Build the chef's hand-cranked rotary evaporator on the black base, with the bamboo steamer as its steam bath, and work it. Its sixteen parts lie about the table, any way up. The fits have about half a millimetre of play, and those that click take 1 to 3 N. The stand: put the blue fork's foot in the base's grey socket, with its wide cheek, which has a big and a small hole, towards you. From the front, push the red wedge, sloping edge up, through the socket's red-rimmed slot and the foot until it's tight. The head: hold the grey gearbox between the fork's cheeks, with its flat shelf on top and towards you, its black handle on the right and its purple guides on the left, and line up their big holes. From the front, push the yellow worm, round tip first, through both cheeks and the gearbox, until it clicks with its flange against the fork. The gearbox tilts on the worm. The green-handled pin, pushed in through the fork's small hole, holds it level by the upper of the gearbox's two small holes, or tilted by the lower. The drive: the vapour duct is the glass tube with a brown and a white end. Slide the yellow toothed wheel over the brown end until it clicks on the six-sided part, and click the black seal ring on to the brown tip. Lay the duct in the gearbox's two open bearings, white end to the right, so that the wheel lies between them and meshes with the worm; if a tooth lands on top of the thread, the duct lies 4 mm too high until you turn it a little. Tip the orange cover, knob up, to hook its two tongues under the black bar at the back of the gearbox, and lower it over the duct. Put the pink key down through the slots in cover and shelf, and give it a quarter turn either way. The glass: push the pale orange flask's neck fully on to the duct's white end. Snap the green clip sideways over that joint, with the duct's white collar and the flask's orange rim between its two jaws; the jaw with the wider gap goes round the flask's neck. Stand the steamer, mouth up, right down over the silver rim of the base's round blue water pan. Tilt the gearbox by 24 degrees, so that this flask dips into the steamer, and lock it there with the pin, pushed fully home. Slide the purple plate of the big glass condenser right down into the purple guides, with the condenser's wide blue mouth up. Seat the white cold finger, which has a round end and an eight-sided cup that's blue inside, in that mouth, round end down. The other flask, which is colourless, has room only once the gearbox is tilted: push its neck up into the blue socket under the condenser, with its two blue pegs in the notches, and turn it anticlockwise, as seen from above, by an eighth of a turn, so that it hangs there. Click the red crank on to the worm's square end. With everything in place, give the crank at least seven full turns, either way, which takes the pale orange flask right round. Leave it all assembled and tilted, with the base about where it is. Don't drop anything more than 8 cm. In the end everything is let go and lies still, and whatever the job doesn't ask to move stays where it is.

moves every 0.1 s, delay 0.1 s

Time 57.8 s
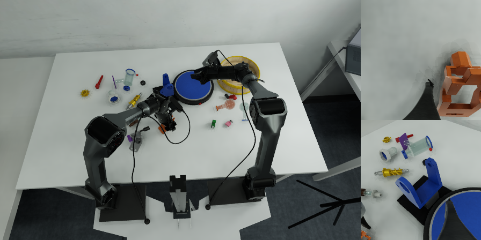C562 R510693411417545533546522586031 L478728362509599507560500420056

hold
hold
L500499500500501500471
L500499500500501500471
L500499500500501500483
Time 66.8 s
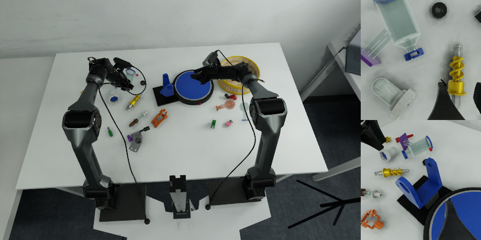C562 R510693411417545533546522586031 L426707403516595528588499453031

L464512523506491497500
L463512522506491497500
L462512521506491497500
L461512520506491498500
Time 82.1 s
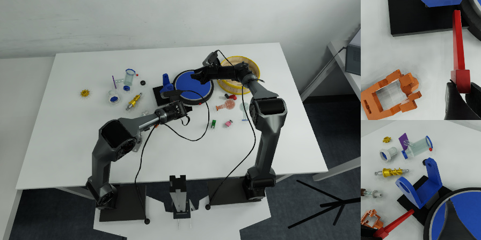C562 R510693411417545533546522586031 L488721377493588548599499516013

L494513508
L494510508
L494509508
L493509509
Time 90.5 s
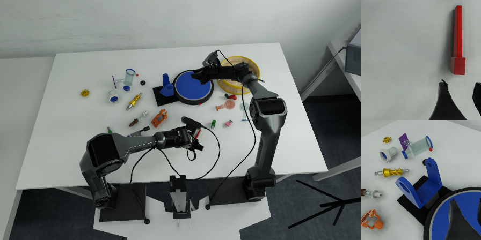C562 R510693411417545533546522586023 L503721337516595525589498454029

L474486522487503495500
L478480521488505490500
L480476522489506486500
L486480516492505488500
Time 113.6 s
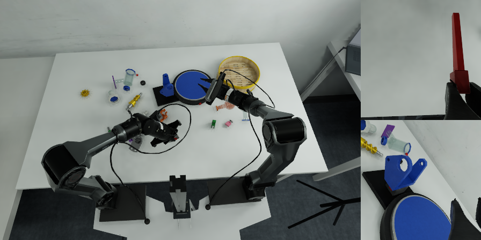C562 R518687395429525565543442569020 L489708335541590515578457545013

R514515519494507500500 L495535507512506520490
R510511513496505500500 L497525522513506518490
R507507509497503500500 L500516535513506516490
R504504507 L502508538512506512490
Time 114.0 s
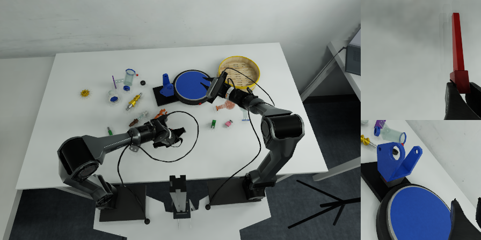C562 R521690398432528567546445570020 L489718340522595524589470535013

R504503506 L499506539510505512490
R503504505 L496506542510504513490
R503504505 L495506545510503513490
R502504503 L493506547510503514490
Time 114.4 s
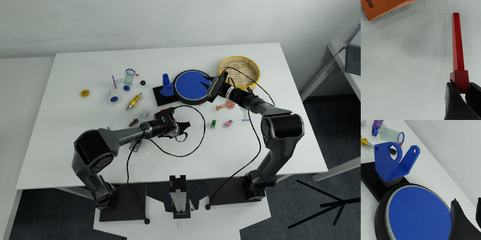C562 R521690399432528568547446570020 L491720352513594532595479525013

R501502502 L492506548510503514490
L491505544509502513490
L489504542509502512490
L489503538508501511490
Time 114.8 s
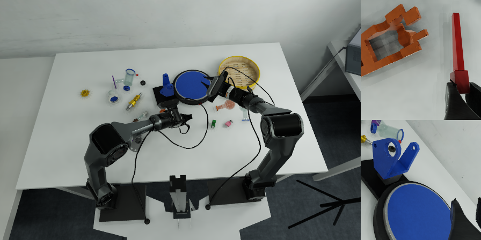C562 R522691400433529568547446570020 L490723366503591541597488519013

L489503534507501510490
L489501523505500508490
L489500519504500506490
L489500517504500506490
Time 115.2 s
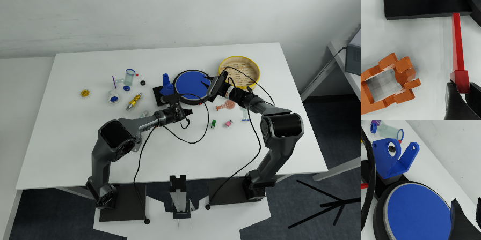C562 R522691400433529568547446570020 L489724374498589545598494517013

L490500518504500506490
L490499516503500505490
L490499512502499504490
L490498511502499503490
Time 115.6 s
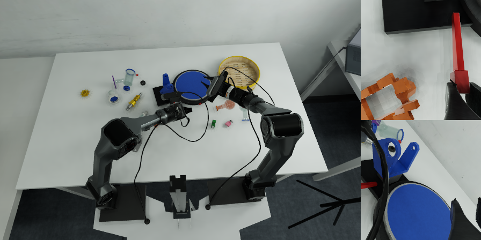C562 R522691400433529568547446570020 L488725378495588548599497516013

L489498511502499503490
L489498512502499503490
L489498513502499503490
L491498510501499502490
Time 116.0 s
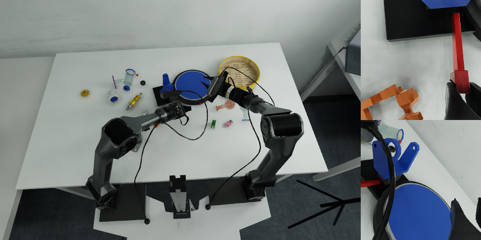C562 R522691400433529568547446570020 L487725380494587549599498515013

L492498507
L492498505
L493499504
L493499503
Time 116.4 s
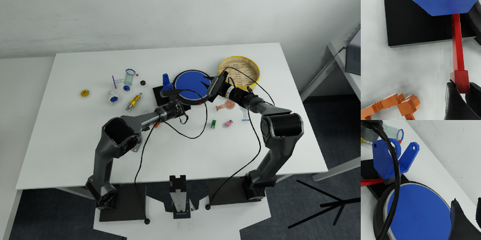C562 R522691400433529568547446570020 L486724381494587549599499515013

L494499503
L496499502
L497499501
hold
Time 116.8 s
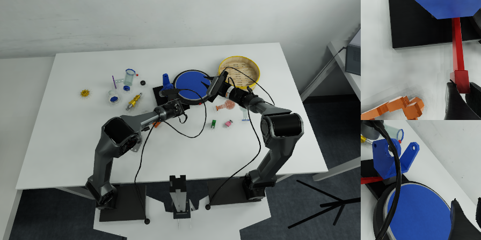C562 R522691400433529568547446570020 L485724382492587549599500516013

hold
hold
R500498503499500504500 L506500488499503499490
R500497507498500507500 L512500477498506497490
R501495509496500510500 L516499465496509495490
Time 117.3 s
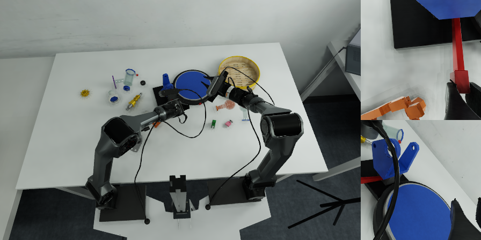C562 R522691401432528568549448570020 L484725380492587549599501515013

R501494510496500512500 L522498457495512492490
R501494509496500512500 L524498454495513491490
R501494509496500512500 L522498453495512491490
R502494508496500511500 L519499452495512491490
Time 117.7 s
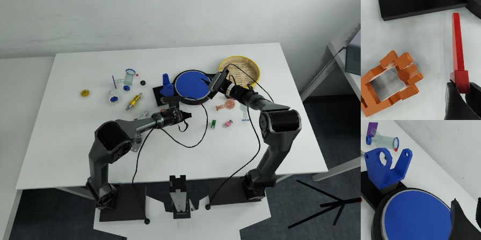C562 R522690404430524567555458572020 L490724367503589545600494504013

R502494508496500511500 L518498452495512491490
R502494507497499511500 L515498451496512491490
R502494507497499510500 L514498450496511491490
R502495507497499510500 L512498451496511491490
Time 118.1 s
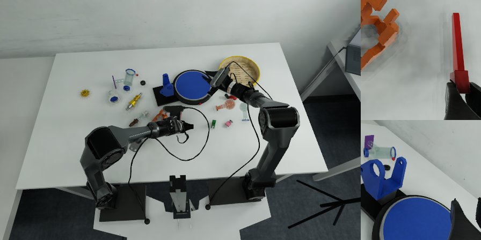C562 R523689407428520567560468574020 L494723353515591540599487492013

R503495506497499509500 L510498451496512491490
R503495506497499509500 L508498450496513491490
R503495505497499509500 L507498454496512492490
R501496503498499506500 L511497484501512497490
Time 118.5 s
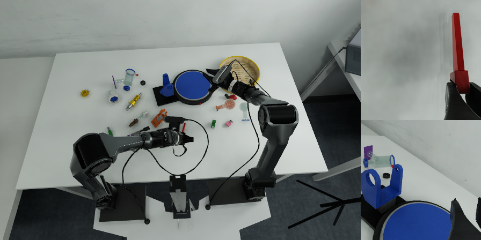C562 R524688410427517566562478575020 L495723338526590534596479480013

R500496500500499504500 L515497512505513501490
R500497499 L515497523506511503490
R500497499 L513499532507510505490
R500497499 L510501537507508506490
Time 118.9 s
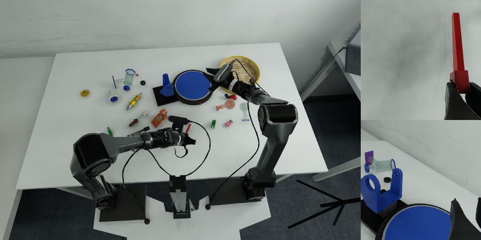C562 R524688410426516565562480576020 L499722343528589535593483467013

R500497499 L508502536506508507490
R500498500 L505504534506507507490
L504506529505506507490
L503507525505505506490
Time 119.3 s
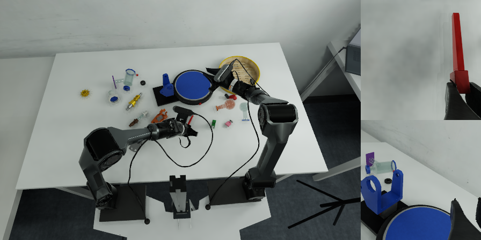C562 R523688410425515565562480576020 L501723355524589539591493460013

L502505517503504504490
L502507512502503502490
L502509509502502501490
L502510507501502501490
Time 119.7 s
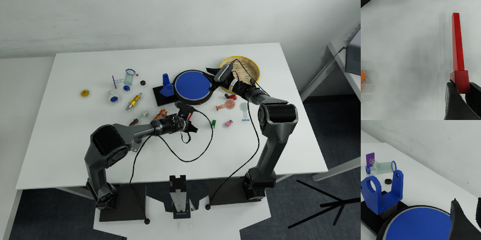C562 R523688410425515565562480576020 L500725360520589541590499457013

L504508506
L505507504
L506507503
L505508502
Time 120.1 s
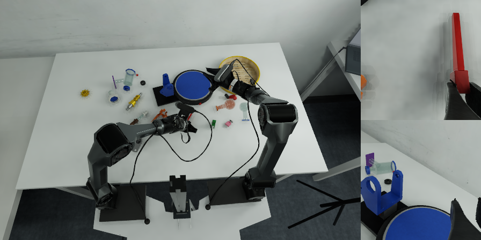C562 R523688410425515565562480576020 L500728361519589541590501456013

L505508501
L504506500
L503504499
L502503499
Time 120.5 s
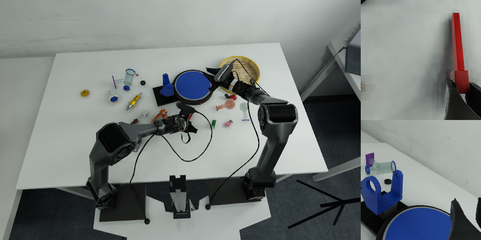C562 R523688410425515565562480576020 L501729362520589541589501455013

L502503499
L502503498
L502503498
L502503498
L501502499
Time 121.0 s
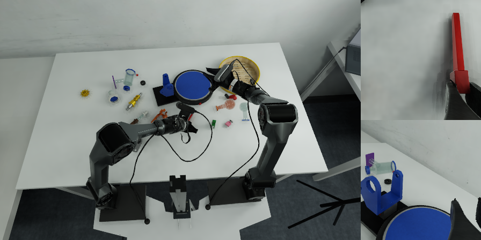C562 R523688410425515565562480576020 L501730362521589541589500455013

hold
hold
hold
L500501499500500501517
L499501500500500501517
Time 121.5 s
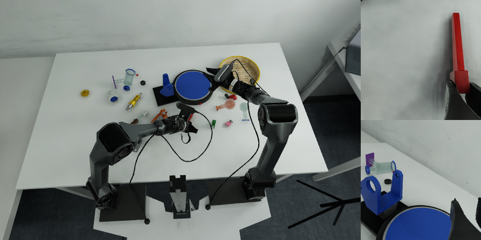C562 R523688410425515565562480576020 L501730362522589541589499455015

L499501500500500500514
hold
hold
L501498501
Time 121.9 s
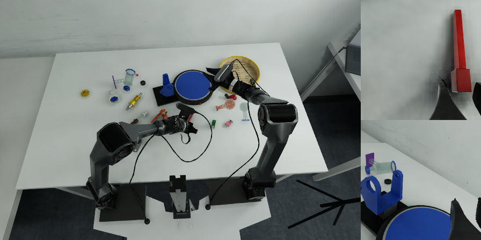C562 R523688410425515565562480576020 L501730362521589541589499455029

L501498501
L501494498
L500489495
L496478490
L493470486
L494477487
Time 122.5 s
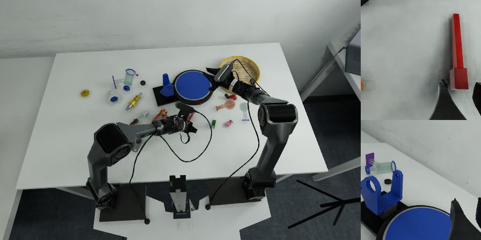C562 R523688410425515565562480576020 L500725361522588542590499455029

L497488490
L499497493
L499499494
L500499495
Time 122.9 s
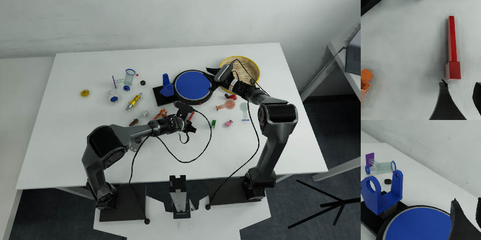C562 R523688410425515565562480576020 L499722360522588542590499456029

L500499495
L500498496
L500499498
hold
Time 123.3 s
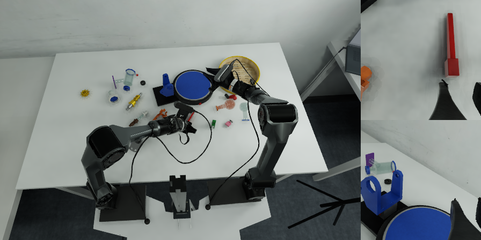C562 R523688410425515565562480576020 L499722358521588541589499455029

hold
hold
R495499498502501496500 L492494508504499498500
R490498497504502493500 L483488517507498495500
R487497495506503489500 L475482523511498491500
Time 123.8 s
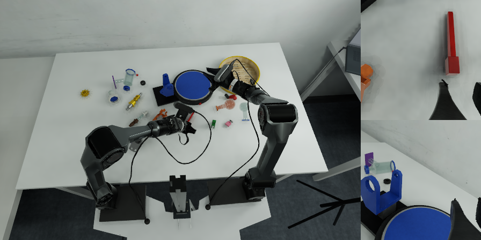C562 R523688410427515566563477575020 L497721358522588543589500455029

R485495492507503486500 L471477527513499489500
R486494491507503486500 L472476525513500488500
R486495488507503484500 L474475527513503486500
R486496485507504482500 L476475529513505484500
